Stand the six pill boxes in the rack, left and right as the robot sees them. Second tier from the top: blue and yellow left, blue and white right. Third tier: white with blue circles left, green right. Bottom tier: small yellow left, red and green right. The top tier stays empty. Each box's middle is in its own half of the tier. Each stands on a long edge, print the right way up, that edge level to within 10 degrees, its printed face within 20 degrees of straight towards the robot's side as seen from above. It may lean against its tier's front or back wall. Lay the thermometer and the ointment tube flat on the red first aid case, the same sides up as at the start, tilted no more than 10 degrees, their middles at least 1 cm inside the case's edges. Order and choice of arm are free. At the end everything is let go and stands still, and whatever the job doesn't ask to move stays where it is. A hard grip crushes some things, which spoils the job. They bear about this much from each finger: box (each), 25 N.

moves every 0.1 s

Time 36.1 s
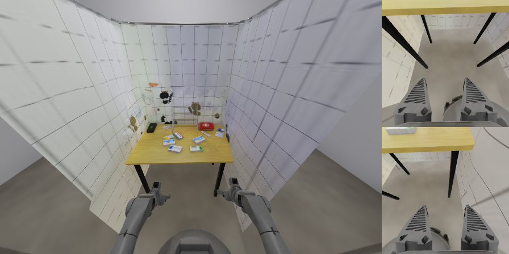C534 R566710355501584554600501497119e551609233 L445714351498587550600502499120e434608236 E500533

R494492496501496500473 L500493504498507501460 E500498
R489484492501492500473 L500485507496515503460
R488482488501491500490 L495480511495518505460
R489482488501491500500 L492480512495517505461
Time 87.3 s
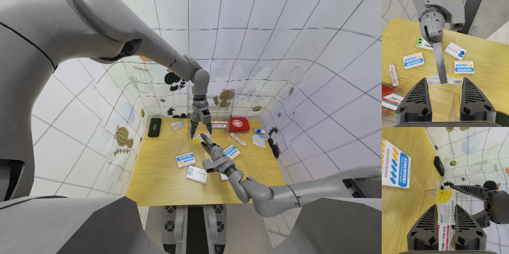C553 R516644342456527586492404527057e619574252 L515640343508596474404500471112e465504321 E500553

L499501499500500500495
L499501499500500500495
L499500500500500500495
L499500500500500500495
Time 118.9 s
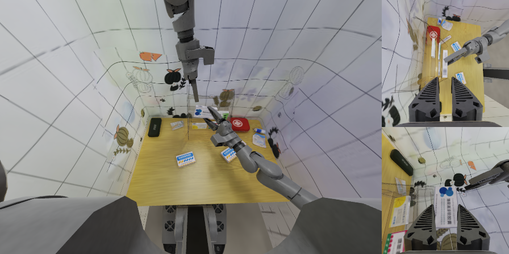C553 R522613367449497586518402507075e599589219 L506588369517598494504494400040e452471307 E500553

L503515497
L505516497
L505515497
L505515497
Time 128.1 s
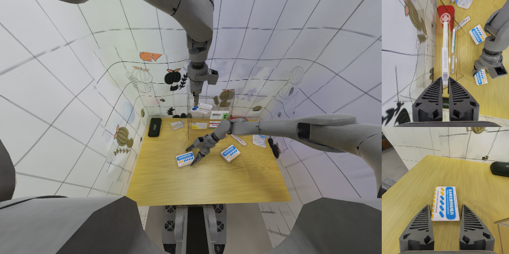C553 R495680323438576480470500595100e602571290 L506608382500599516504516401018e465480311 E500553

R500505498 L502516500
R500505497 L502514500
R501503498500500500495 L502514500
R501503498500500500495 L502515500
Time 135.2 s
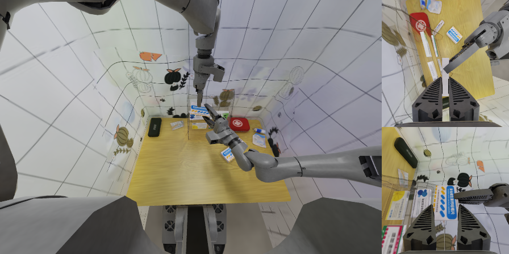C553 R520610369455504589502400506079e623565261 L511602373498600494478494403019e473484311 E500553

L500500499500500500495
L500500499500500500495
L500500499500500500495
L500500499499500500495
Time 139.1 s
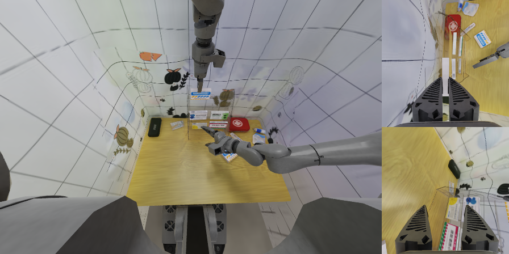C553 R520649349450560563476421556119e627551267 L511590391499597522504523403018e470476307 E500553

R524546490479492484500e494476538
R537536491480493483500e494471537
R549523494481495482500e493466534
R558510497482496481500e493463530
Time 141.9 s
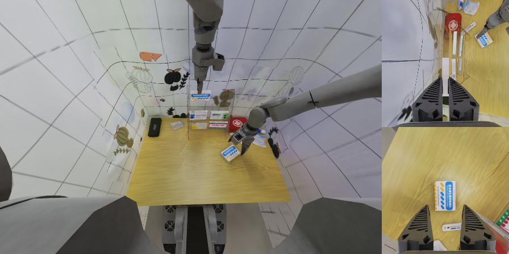C553 R576669335499600500446500584105e620523293 L511594391499597522504523403018e470478308 E500553

R502512498500500500495 L499507500
R499510499 L499506501
R498512502 L499507501
R500515501 L499508501
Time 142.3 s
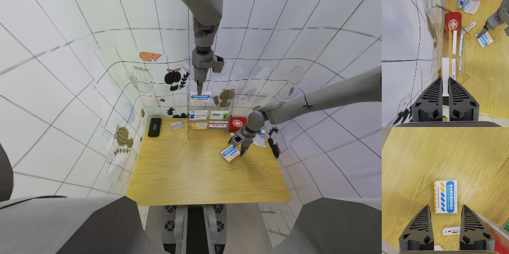C553 R576674335499600500447500585101e620527294 L511596391499597522504522403018e470479309 E500553

R500516500 L500509501
R499516500 L500509501
R498516500 L500508502
R498516499 L500508502
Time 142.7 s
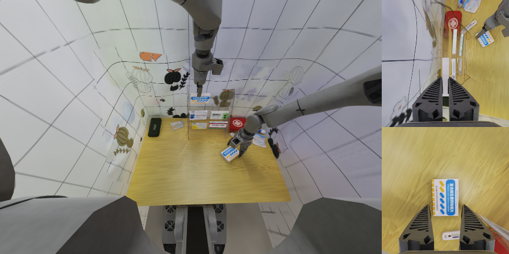C553 R577680336499600500446499584101e618530296 L511599391499598522504522403018e471480309 E500553

R498511498 L500506502
R498506498 L500509502
R497504500 L500513502
R498504500 L501516502
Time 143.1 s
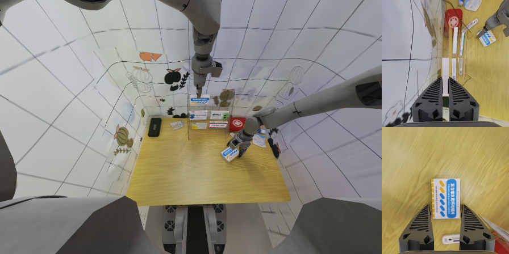C553 R577683335500600500446500584101e617532296 L510602392499597522504522403018e471482311 E500553

R498503499 L501512501
R498501500500499500495 L501512501
R498500500500499500495 L501515502
R498500500500500500495 L501517502
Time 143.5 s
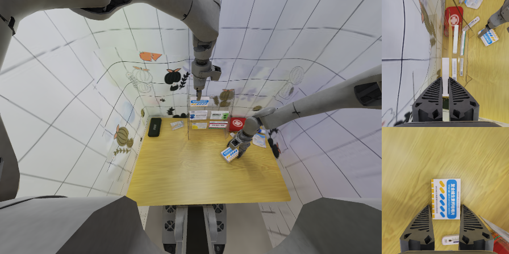C553 R576683335499600500446500584096e617532296 L510606392499597523504523403018e471485312 E500553

R498500500500500500495 L501512501
R499500500500500500495 L501508500
R500500500500500500495 L501508501
R500500500500500500495 L501506501500501500515
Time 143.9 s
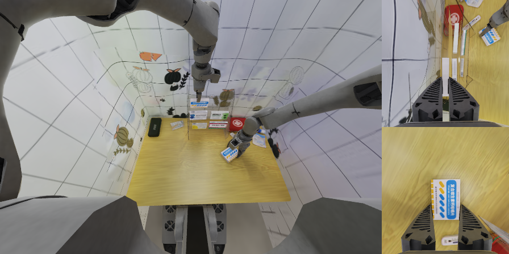C553 R576683335499600500446500584087e617532297 L510610393499597522504522403020e471487313 E500553

R500500500500500500495 L501503500500501500515
R500500500500500500495 L501502500500501500509
R500500500500500500495
R500500500500500500495
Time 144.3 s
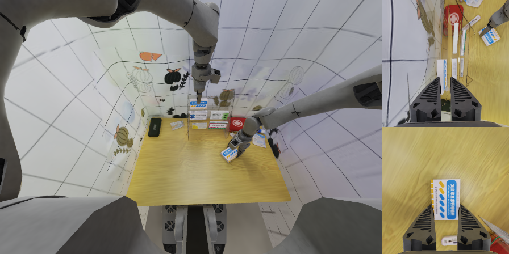C553 R576683335499600500446500584080e617532297 L511610393499598522504522403031e471487313 E500553

R500500500500500500495
R500500500500500500495
R500500500500500500495
R492486497503500502508 L500491499
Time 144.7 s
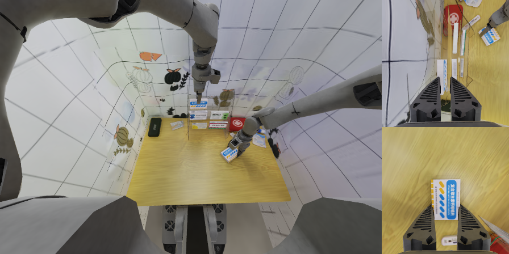C553 R575682335499600500446499584080e618532295 L511610392499598522504522403031e471487313 E500553

R484472494507501503500 L500481497
R486472501513502505500 L499480498
R490477509517503507500 L499485498
R492479510517504508500 L500487497500499500511
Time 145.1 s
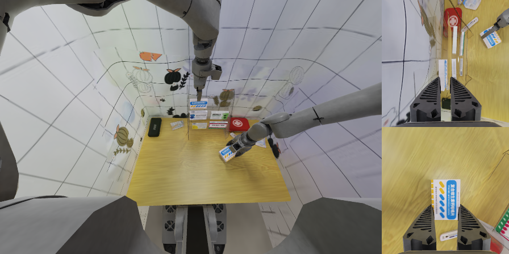C553 R570675333493599515448484584080e624528287 L511605392499597523503523403031e471484311 E500553

R490478511517504508500 L501486495500499500511
R490476513518504508500e518508451 L505485491499498498506
R489475514518504508500e515510450 L509485488497497497500
R490476513517505509500 L512483487495495494500
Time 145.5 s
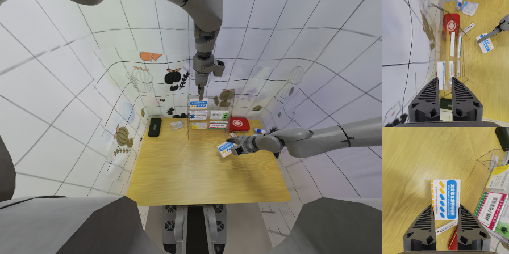C553 R566666338483591539455458579080e631530269 L513600389501598521505521402042e470481310 E500553

R490474515517504509500 L514482486493493491500
R489472518517504508500 L514481485493491490500
R488470521518504508500 L515480484493491490500
R488472518517503508500 L516479483493492490500
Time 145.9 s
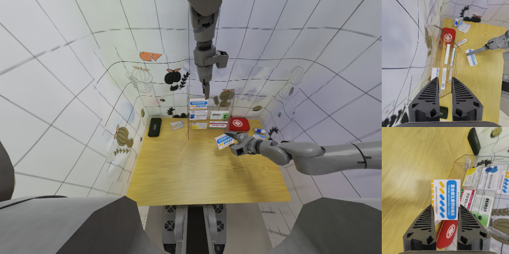C553 R561654346475575561465434566080e632533257 L520593382513599511516509402042e467478309 E500553

R488474515516503508500 L518478482492492490500
R487472518516503508500 L520477480492491490500
R487474515515503507500 L521476478492491489500
R493489504508502504500 L510485489496495494500
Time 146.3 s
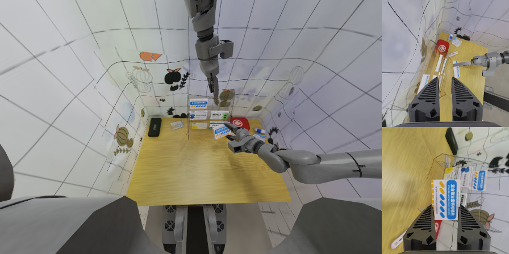C553 R555640355470553579476415548080e632537255 L529584374528596502528494404042e462476309 E500553

R497503493 L500495498
R501502497
R501499500 L499499499
hold
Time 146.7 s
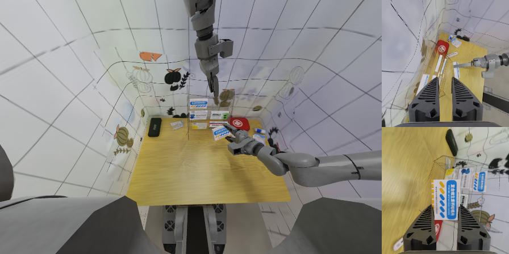C553 R554641354470553579477415548079e632538255 L529584373528596502528493404042e461475309 E500553

hold
hold
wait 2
R495487510506502503500
R490475520513503505500
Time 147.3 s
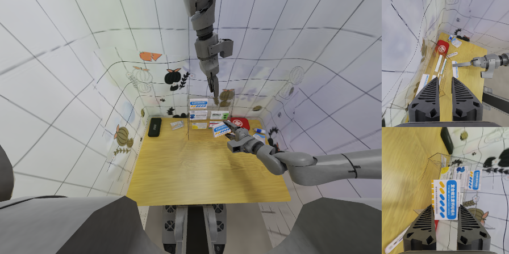C553 R554638357471548582479413544079e632538256 L529584373528596502529493404042e461475309 E500553

R485475518514503506500
R484478515513502507500
R483477517513502507500
R483476520513502506500e490523518
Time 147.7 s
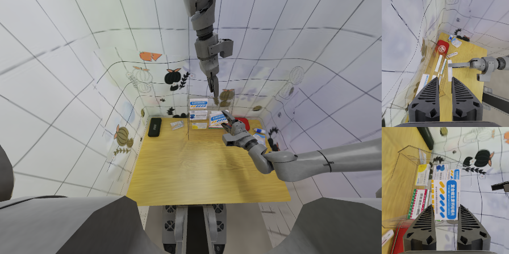C553 R548622369471522593491402520079e629548265 L529584373528596501529493404042e461475309 E500553

R481474522513501506500
R482473524513502507500
R489486513507501504500
R495502499e498508497
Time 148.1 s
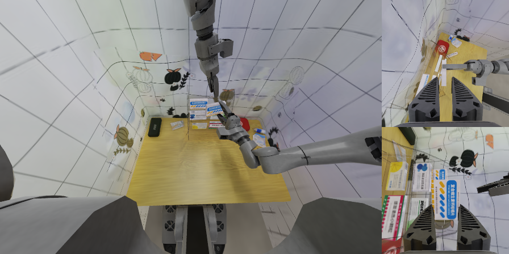C553 R543612377472506596498400506079e625555271 L529584373528596501529493404042e461475309 E500553

R500503498e500504495
R500502498
R499500500
hold
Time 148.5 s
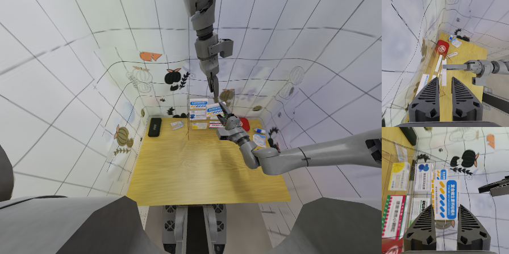C553 R543613376472507596498400507079e625555270 L529584373528596501529493404042e461475309 E500553

hold
L500505500
L500511500
L500515499
Re501507488 L502516499
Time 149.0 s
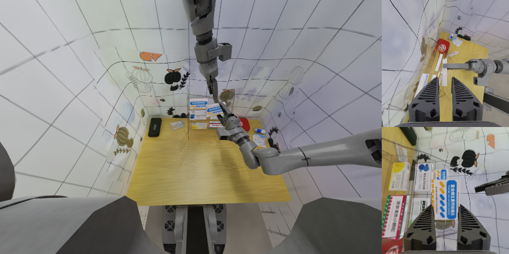C553 R542613376472507596498400507079e625555270 L529587373528596502529493405042e461476310 E500553

Re501508486 L503516500
R504509493 L503515500
L503516500499500500500
R500497501 L504516499
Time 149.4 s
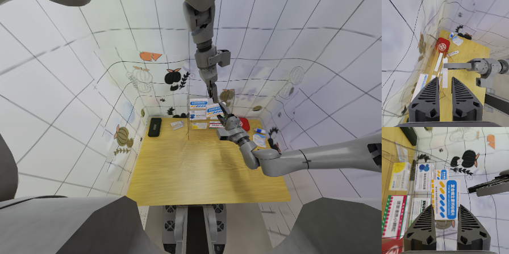C553 R543614376472507596498400507079e625557267 L529593373527596501529493405042e461480312 E500553

R500498501e501506489 L505516500
Re500507488 L505516500
R501506495 L505516500
L505515500
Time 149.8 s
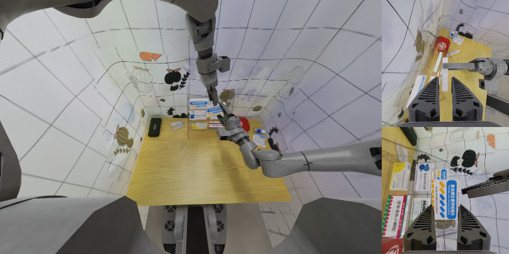C553 R543614376472507596498400507079e625558264 L531598373527596501529493405042e462482313 E500553

R499497501 L505515501
R500498501 L506515501
L506515500
Re500505493 L504510500500500500495
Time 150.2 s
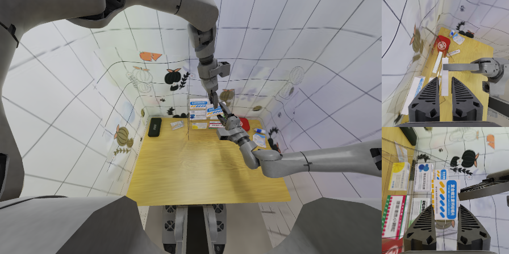C553 R543613376472507596498400507079e625558264 L532604373527596501529493405042e463486315 E500553

Re500505493 L502504500500500500495
R500505496 L501501501500500499495
L501501501500500500495
R500498501 L501501500500500500495
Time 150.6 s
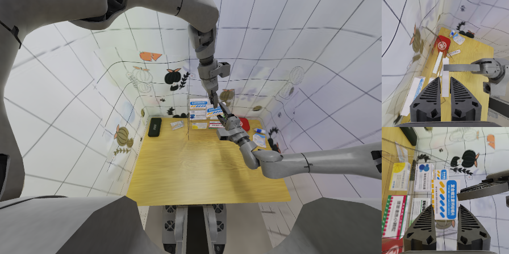C553 R543614376472507596498400507079e625559262 L533604374527596501530493405031e464486315 E500553

R500498501 L501502499500501500495
R500498501 L500501499500501500495
L501500500500500499495
L500500500500500500495
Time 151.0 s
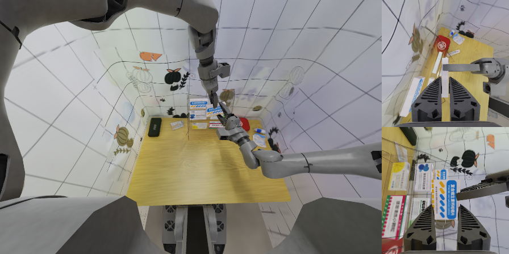C553 R543613376472507596498400507079e625559262 L533605373528596501529492405023e464486315 E500553

L500500500500500500495
L500500500500500500495
L500500500500500500495
L500499500500500500495
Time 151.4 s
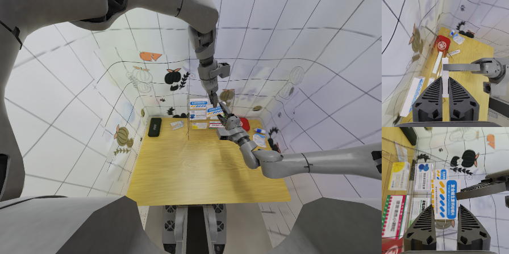C553 R543613376472507596498400507079e625559262 L533605374528596501529492405018e464487315 E500553

L500499500500500500495
L500500499500500500495
R499499500500500500540 L500500499500500500508
R499499500500500500540
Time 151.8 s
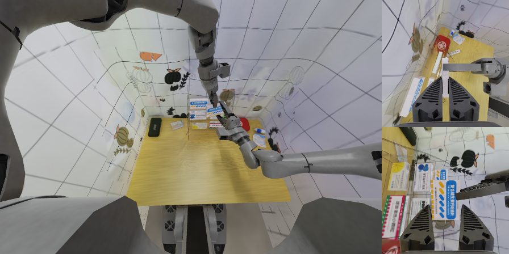C553 R542613376472507596498400507106e625559262 L533605373528596501529492405018e464487315 E500553

R500500500500500500522
hold
hold
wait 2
R504491489 L507490512505505501500
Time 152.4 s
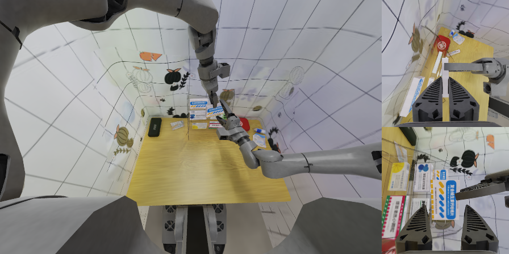C553 R542612376471507596498400507119e626559261 L533604374527596501528493404018e465486315 E500553

R508482477 L514481523511509502500
R511479474 L518476527513511501500
R512479476 L517477526512511501500
R511481478 L515479524511509502500
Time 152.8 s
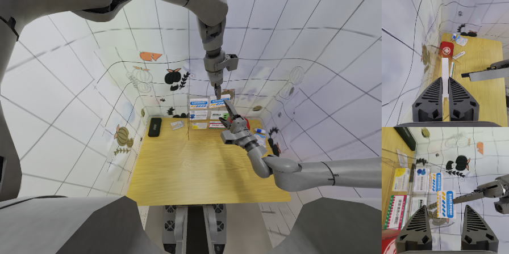C553 R544604365471507595499400507119e630552253 L539596384527595513515510402018e469484312 E500553

R511483480 L514481521510509502500
R510485483 L512484518509508501500
R510487484 L511485517508507501500
R506494490 L505490511505504501500
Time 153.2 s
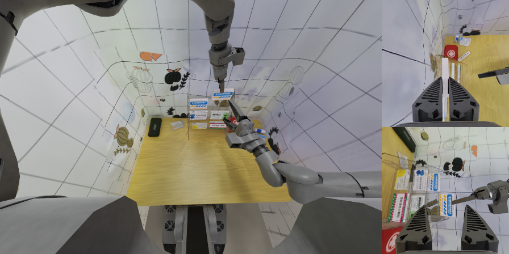C553 R547599358471507596498400507119e631546245 L544590391527594521505521402018e473483310 E500553

R503497498 L502496503
hold
hold
hold
R501500500500500500460
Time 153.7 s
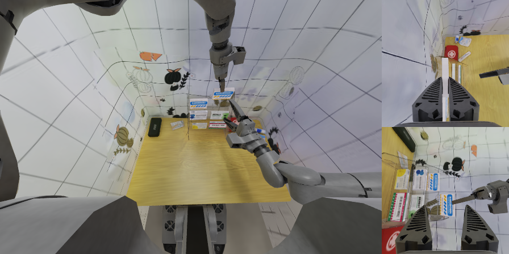C553 R548598358472507596498400507108e632546245 L544590391527594522504522402018e473482310 E500553

R501500500500500500460
R500500500500500500460
R500500500500500500480
R500500499500500500491
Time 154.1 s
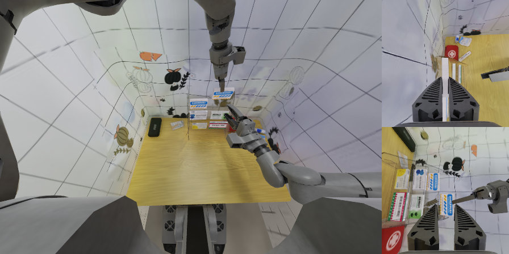C553 R548598358472507596498400507054e632546245 L544590392527594522504522403018e473482310 E500553

hold
hold
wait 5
R498500502501499499500e500500502
R492504505502495497500e500500504
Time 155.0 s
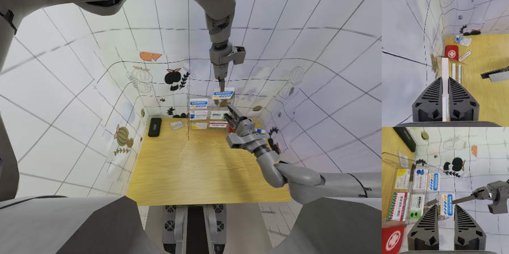C553 R548599358471507596498400506054e632546245 L544590391527594522504522403018e473482310 E500553

R485509508504489495500e500498508
R480518508505484492500e500496511
R479524509505480487500e500494514
R484539502502477483500e500491514
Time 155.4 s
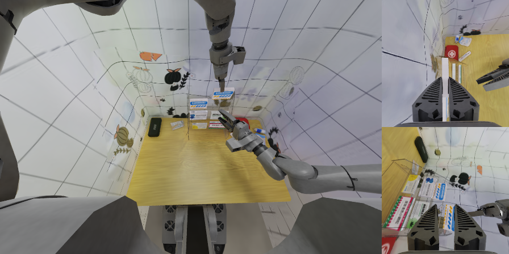C553 R539610358449509585481402500054e632543249 L544590391527594522504522403018e473482310 E500553

R496549499501476479500e500489515
R512557495499477476500e500489514
R528561492496480476500e501488512
R540556492495485477500e501489510
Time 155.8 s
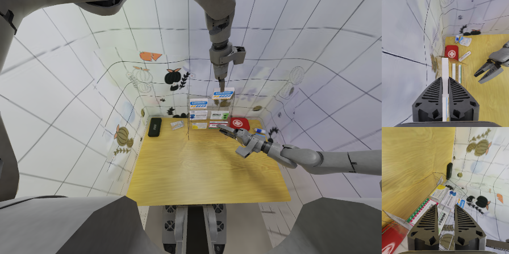C553 R545637352432534564451413495054e632539253 L544590391527594522504522403018e473482310 E500553

R540544493496489481500e501490507
R528523500498494488500e500494505
R512508502499498495500e500497502
R502500502
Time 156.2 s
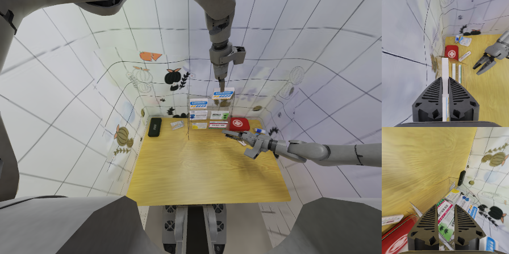C553 R554646351433546558440420493054e632537255 L544590391527594522504522403018e473482310 E500553

hold
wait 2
R497506497499496497500e500499506
R493520490498486489500e499497520
R496538485497475479500e496494537
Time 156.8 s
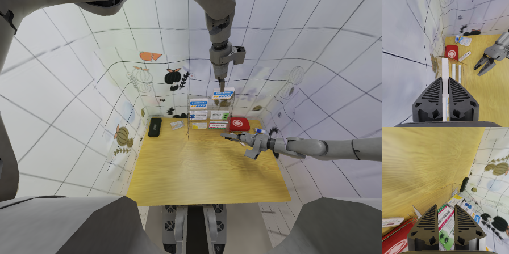C553 R553653347431555547432428486054e631536261 L544590391527594522504522403018e473482310 E500553

R514551488496467468500e491491551
R544554499498465459500e486486558
R572542520501467455500e481483557
R584520543504472456500e478482552
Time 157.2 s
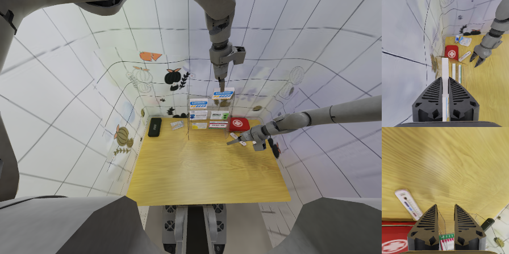C553 R570672347454587519417467454054e627531280 L544590391527594522504522403018e473482310 E500553

R577501552506479463500e480484540
R549492539505487477500e486489524
R518494518502495491500e494495510
R503498504
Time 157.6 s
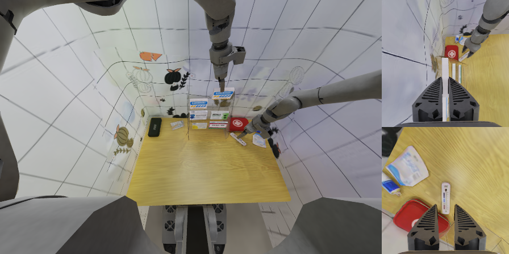C553 R592671362485597518422500437054e621527291 L544590391527594522504522403018e473482310 E500553

hold
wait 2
R499505500 L500505501
R498511500 L500511501
R497514499 L500515502
